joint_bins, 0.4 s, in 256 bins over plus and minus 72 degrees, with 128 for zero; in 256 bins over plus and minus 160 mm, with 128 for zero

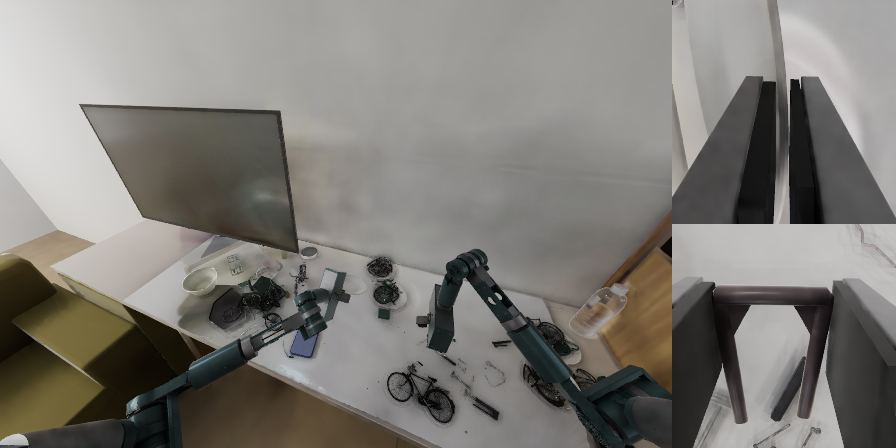R joints -63 70 66 -101 31 117 -39, 473 -281 85, -1 -1 -100, 93 -36 -1, 26. L joints -113 -99 152 -81 13 62 48, 637 -17 111, 65 -33 -69, -61 31 -73, 3. Torso joints 84. Base. Camera 96 2 746, 84 -1 -54, -2 -100 -1

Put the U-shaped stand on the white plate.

129 128 128 127 128 129 128 0 151 133 137 97 145 144 132 0 128 128 128 128
